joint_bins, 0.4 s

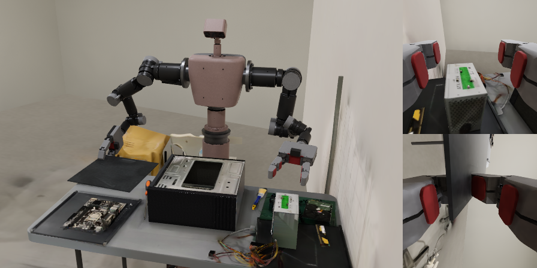R joints -126 36 19 -65 -102 94 79, 231 -611 8, 97 0 -25, 25 0 97, 8. L joints -89 -96 88 -116 -21 34 23, 677 416 241, 98 -17 -10, -17 -98 0, 106. Camera 2072 432 912, -91 -23 -34, -24 97 0

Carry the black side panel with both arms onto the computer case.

120 135 127 124 129 136 118 17 128 128 128 128 128 128 128 255
